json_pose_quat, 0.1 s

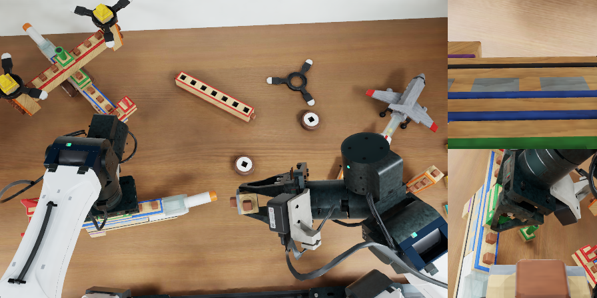R 162 -15 331, 9 95 -31, 85 9 52, 31. L 197 244 159, -10 15 -98, 17 -97 -16, 64. Camera 30 27 893, 36 -1 -93, -5 -100 -1
{"right": {"position": [0.162, -0.015, 0.331], "rotation": [0.255, -0.421, -0.692, -0.528], "gripper": 0.031}, "left": {"position": [0.197, 0.244, 0.159], "rotation": [0.079, -0.992, -0.092, 0.044], "gripper": 0.064}}

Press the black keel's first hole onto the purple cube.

{"right": {"rotation": [0.255, -0.420, -0.692, -0.528], "gripper": 0.000}, "left": {"position": [0.195, 0.251, 0.138], "rotation": [0.101, -0.990, -0.097, 0.032], "gripper": 0.024}}
